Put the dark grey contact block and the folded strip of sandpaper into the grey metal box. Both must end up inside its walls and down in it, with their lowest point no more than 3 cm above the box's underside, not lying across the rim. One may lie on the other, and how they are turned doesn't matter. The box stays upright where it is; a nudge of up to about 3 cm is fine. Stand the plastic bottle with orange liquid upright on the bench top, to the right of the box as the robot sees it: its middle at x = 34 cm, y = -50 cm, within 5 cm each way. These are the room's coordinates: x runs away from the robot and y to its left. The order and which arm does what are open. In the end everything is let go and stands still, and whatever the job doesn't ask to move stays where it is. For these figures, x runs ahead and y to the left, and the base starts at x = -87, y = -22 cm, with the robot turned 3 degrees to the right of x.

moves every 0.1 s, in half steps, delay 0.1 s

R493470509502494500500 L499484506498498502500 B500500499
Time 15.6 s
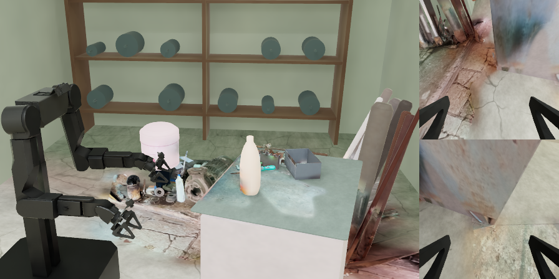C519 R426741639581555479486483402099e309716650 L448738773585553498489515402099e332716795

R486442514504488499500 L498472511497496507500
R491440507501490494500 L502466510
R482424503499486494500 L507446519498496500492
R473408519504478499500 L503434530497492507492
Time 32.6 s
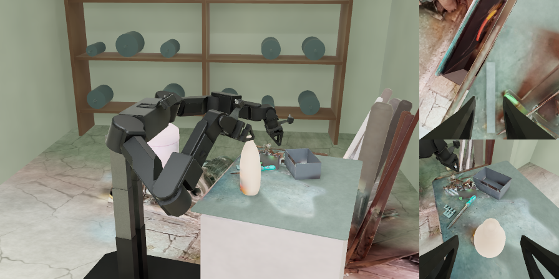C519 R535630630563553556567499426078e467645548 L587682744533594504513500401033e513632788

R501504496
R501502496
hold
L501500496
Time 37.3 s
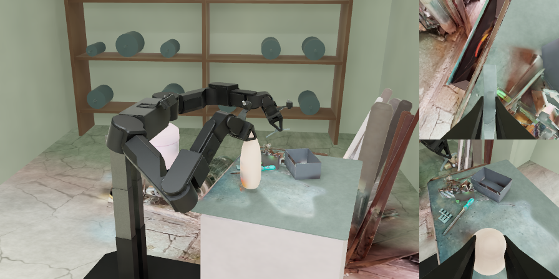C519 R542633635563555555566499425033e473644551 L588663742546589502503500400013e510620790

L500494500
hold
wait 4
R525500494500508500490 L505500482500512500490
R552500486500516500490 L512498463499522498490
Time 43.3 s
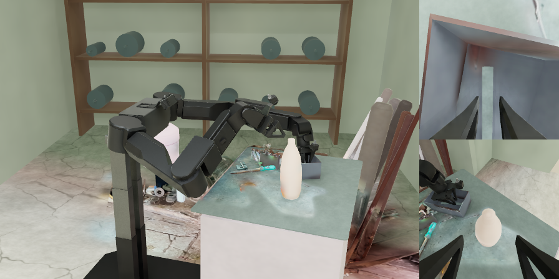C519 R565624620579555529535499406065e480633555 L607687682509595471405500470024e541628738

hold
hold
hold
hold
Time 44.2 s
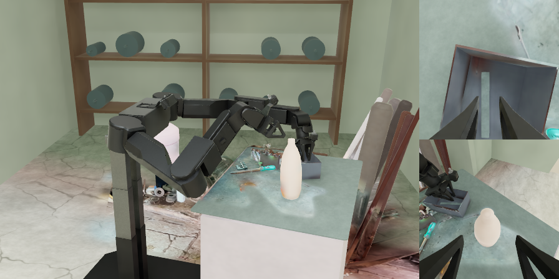C519 R565624620579555528534499406065e480633555 L606675679513590459405500470024e539625744

L439470521493504496508
L426490512499510498505
L419502508500512500508
L420512512501510502507e472524559
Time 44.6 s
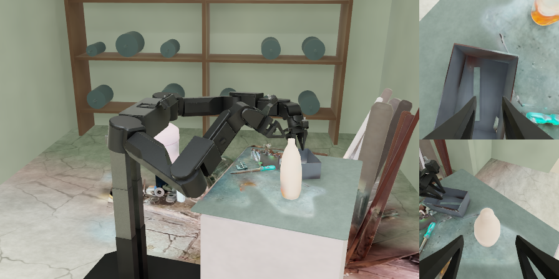C519 R565625620579555528534499406065e480633555 L597666683516586452404501471033e534624759

L415514517501510502505e468524560
L445512513
L443506511502506501508
L435506512502506501507
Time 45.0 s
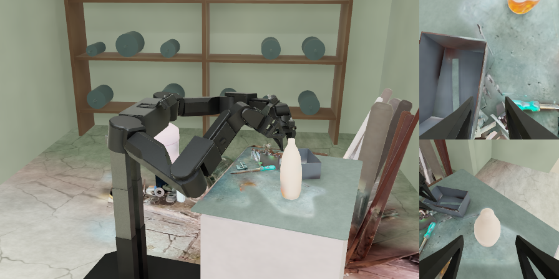C519 R565625620579555528534499406065e480633555 L584667685513587452403501476040e529627768

L418510519502508501505
L445512517
L444510515502506501508
L435510513502506501507
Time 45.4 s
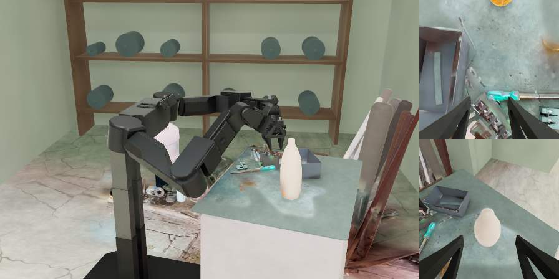C519 R565625620579555528534499406065e480633555 L573667687511587452402501479047e524627775

L418510521502508501505
L444510515
L445508512501504502508
L435508513501504502507
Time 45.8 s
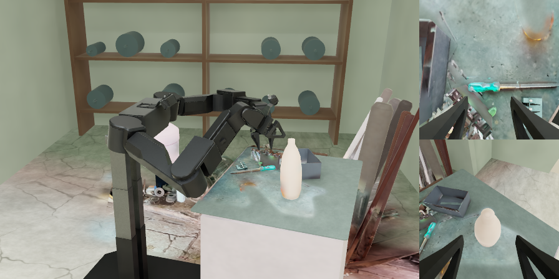C519 R565625620579555528534499406065e480633555 L562667689510587453402501482054e520627781

L417510523502508501505
L444510515
L447516512504504501507
L443524513507504502507
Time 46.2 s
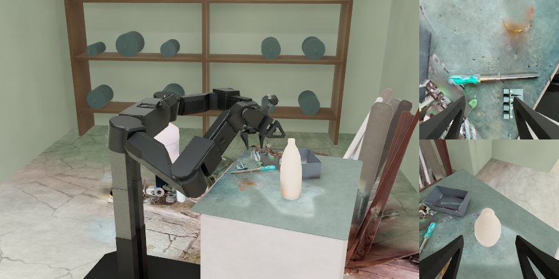C519 R565625620579555528534499406065e480633555 L550668692508588453401501485060e515626786

L434528518507506502500
L454524514507504502500
L470532511511502503500
L482540510514500504500
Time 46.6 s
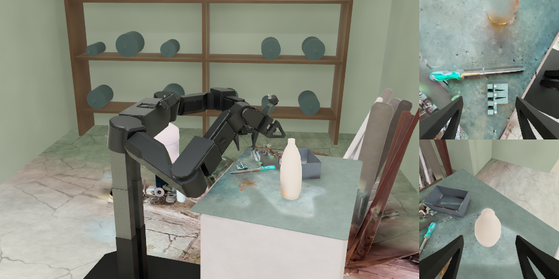C519 R565625620579555528534499406065e480633555 L541670693507589455401502488065e512627789

L483544507514500506500
L485538505514502504500
L485532498509502503500
L486530494507504504500
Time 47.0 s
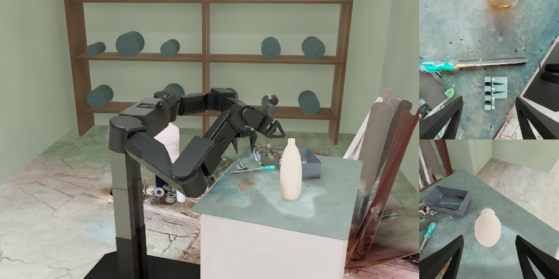C519 R565625620579555528534499406065e480633555 L540675695507592463401502486065e513627788

L486530496509504503500
L489530497509502503500
L486530496507504504500
L486524496505504503500e511494488
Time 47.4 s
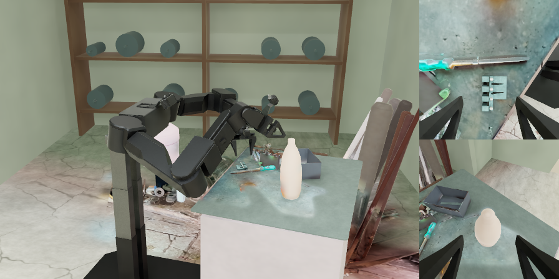C519 R565625620579555528534499406065e480633555 L539678695506594466401502486065e514628787

L490518495e510492491
L495508497
L497506497
L497508497
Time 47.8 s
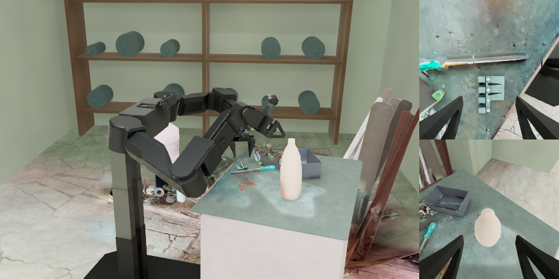C519 R565625620579555528534499406065e480633555 L538680695505595468401501487065e515627786

L497508497
L497504497
L499502496
hold
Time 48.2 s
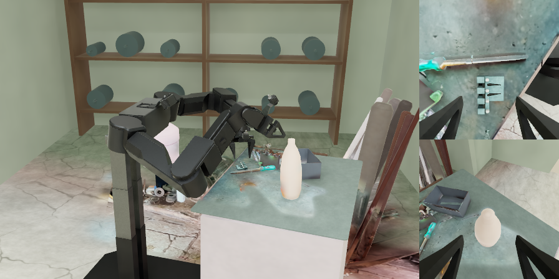C519 R565625620579555528534499406065e480633555 L538680695504595468401500487065e515627786

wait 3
L500520500502498499500
L501540502502496499500
L492554502
L491560505502496506500
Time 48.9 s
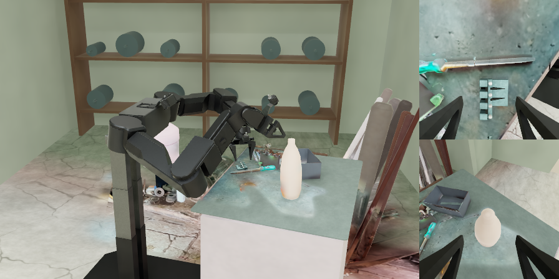C519 R565625620579555528534499406065e480633555 L539684695507595468401503486065e516628785

L495548504501496504500
L495538504
L499522504501498504460
L501512504501498504460
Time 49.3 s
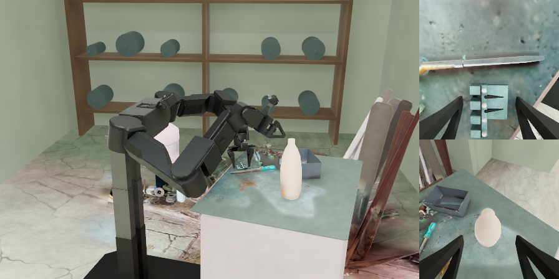C519 R565625620579555528534499406065e480633555 L537691694506595468401502486059e516631785

L506508505501496504460
L504508505501498504460
L506508505501498502460
L506508505501496502460
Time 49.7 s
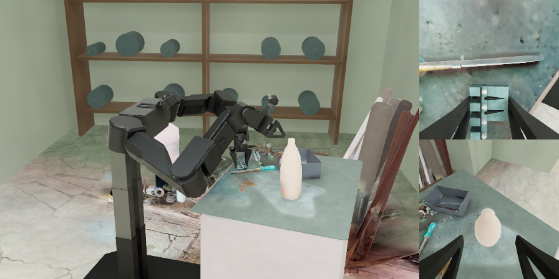C519 R565625620579555528534499406065e480633555 L537692694506595468401502487044e516631785

L504484505499496502490
L504462505496496501490
L507422502489496497490
L511388501483492493490
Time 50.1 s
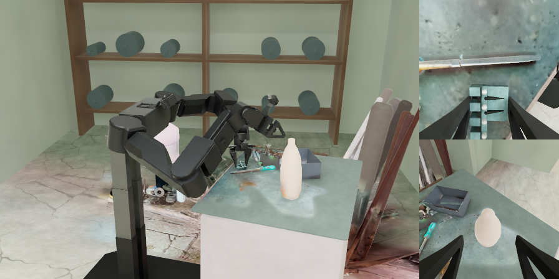C519 R565625620579555528534499406065e480633555 L537689694503594467401498485044e516630785

L517376507480484489490
L512380507478480490490
L506424506487488491490
L500464506496498493490
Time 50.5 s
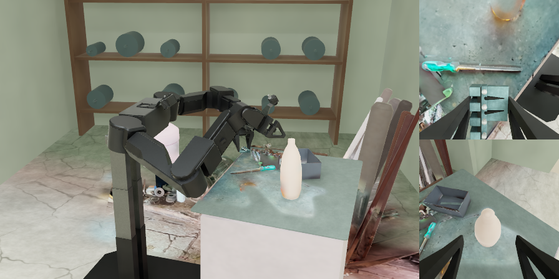C519 R565625620579555528534499406065e480633555 L540669694510590457403499475044e512625789

L496492507
L495492506
L495492506
L495492506
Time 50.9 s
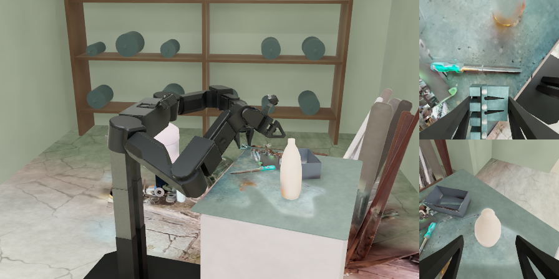C519 R565625620579555528534499406065e480633555 L540667694511589456403500475044e511624790

L498494507
L500494506
L501496502
hold
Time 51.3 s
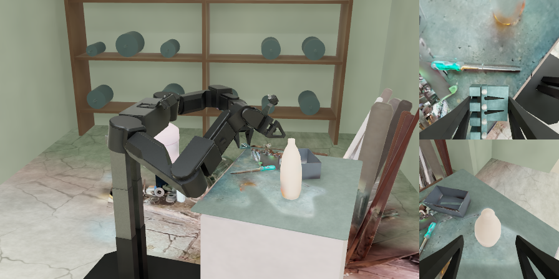C519 R565625620579555528534499406065e480633555 L539667694512589456403501475044e510624791

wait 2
L518498499498488499490
L538498495498478499490
L556498491499470498490
L571498487499464498490
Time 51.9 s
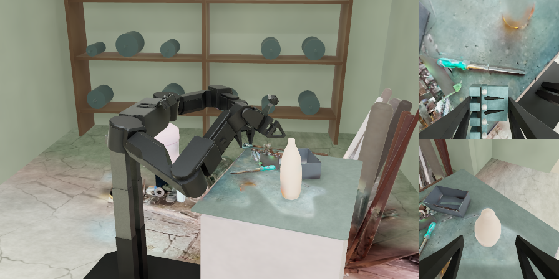C519 R565625620579555528534499406065e480633555 L543667695517589457407500464044e510624790

L575496479499462498490
L576496481499462496490
L574498482499464498490
L574500482499464498490
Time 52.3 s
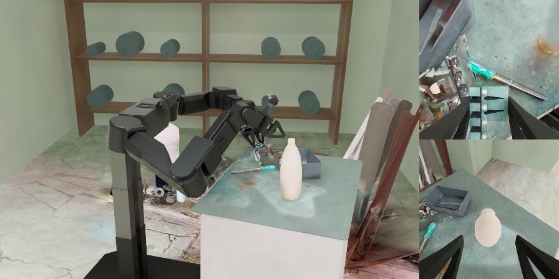C519 R565625620579555528534499406065e480633555 L557666694529588463421500439044e516624785

L575500479501462498490
L573504480502462499490
L573506480502464499490
L574504484502464499490
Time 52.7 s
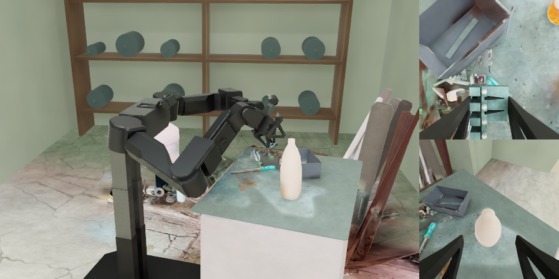C519 R565625620579555528534499406065e480633555 L571664692540587472442500419044e523625777

L575504486500462500490
L576504483501460498490
L576504483501460498490
L573504480502462499490
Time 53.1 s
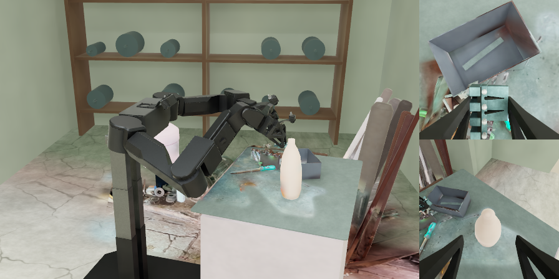C519 R565625620579555528534499406065e480633555 L585664691547587483467500406044e530625766

L577502485502460499490
L579502485502460499490
L575506486502460499490
L571508487504460499490
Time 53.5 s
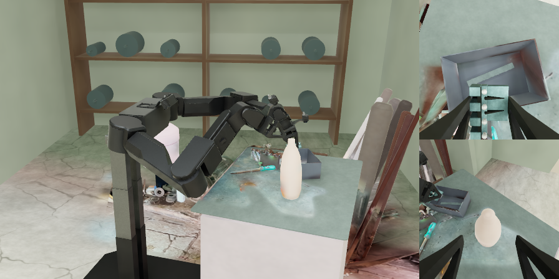C519 R565625620579555528534499406065e480633555 L598664689550587495494498400044e536624753

L552536491504472507490
L535560492503484518490
L519580501501492523490
L506594500499494525490
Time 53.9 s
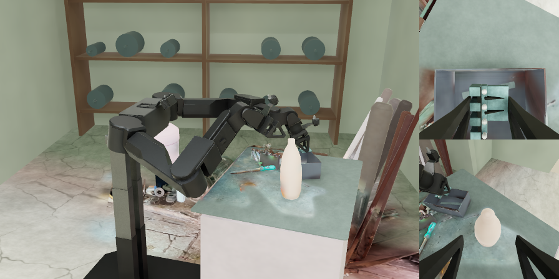C519 R565625620579555528534499406065e480633555 L607669688545589503509499400044e540624742

L499568498499496519490e506516477
L502554491499498511490e505512475
L506548492504502505490
L500550492504500505490
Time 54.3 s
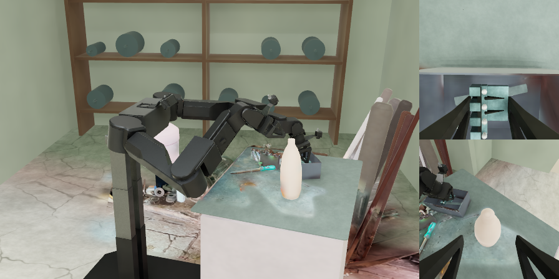C519 R565625620579555528534499406065e480633555 L608682688534594502511498401044e540629739

L496550493504500505490
L497530490503502503514
L499514490502500501513
L498510488502500499513
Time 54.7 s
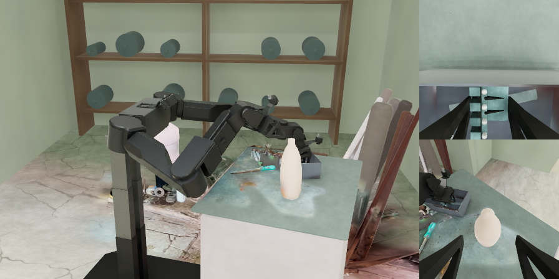C519 R565625620579555528534499406065e480633555 L608687689532595503512499401049e541632738

L498508486
L496510487
L496510487
L497510490
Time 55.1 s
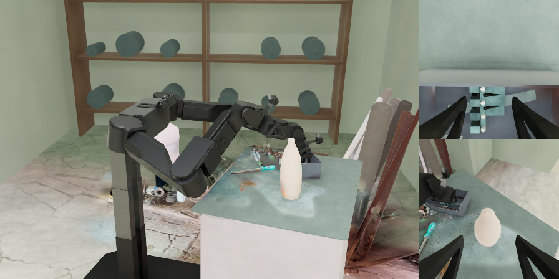C519 R565625620579555528534499406065e480633555 L608687688533595503511499401056e541631738

L499484498
L501460502501500496500
L504424501503500482500
L506400500503502474500
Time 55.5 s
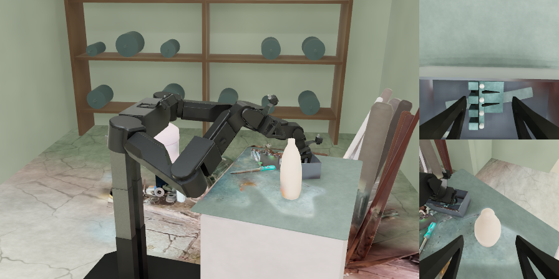C519 R565625620579555528534499406065e480633555 L607685687533594504513500401056e541630737

L492394502503504470509
L483398513505502467509
L464402507505504469520
L454402499504504472516
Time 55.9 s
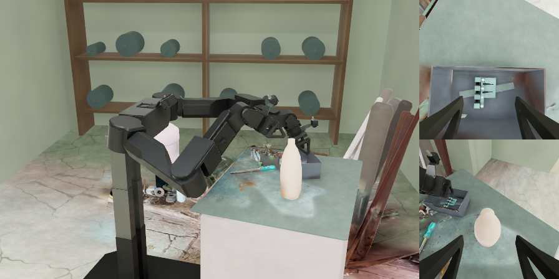C519 R565625620579555528534499406065e480633555 L605666686551586506513499401067e540622740

L468436497503506482509
L487472504502506493500
L501498516
L504502520
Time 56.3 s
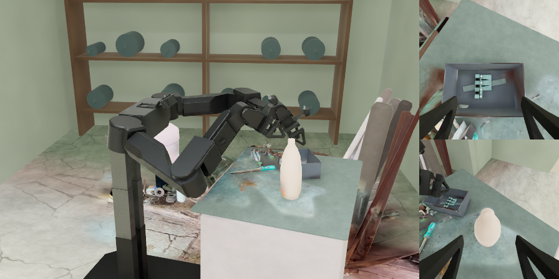C519 R565625620579555528534499406065e480633555 L600656684559580505510499400079e539616742

L501500518
L501500518
L502500514
L501498504
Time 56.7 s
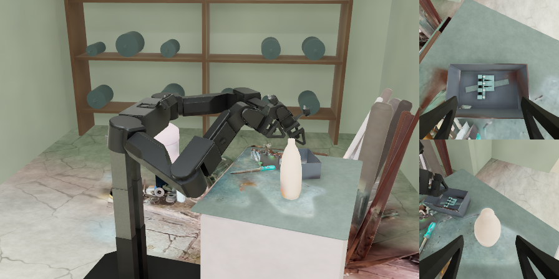C519 R565625620579555528534499406065e480633555 L601656686559580506511499401079e539616743

hold
hold
hold
hold
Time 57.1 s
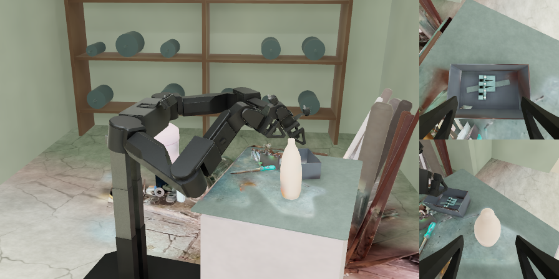C519 R565625620579555528534499406065e480633555 L601656686559580506511499401079e539616744

hold
hold
hold
hold
